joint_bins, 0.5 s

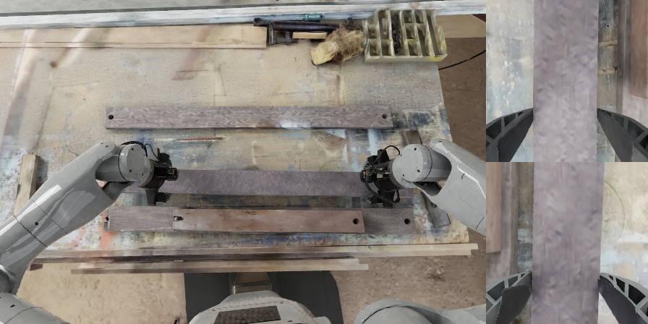R joints 19 -6 -53 -107 17 16 49, 288 -360 32, 1 17 -99, 100 -10 0, 70. L joints 26 -26 0 -105 -7 31 -58, 348 210 33, 0 -18 -98, -99 10 -2, 70. Camera 169 -16 911, 24 1 -97, -9 -100 -3

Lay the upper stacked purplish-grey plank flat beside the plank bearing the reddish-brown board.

128 134 126 125 123 127 128 161 131 130 129 123 128 130 132 161
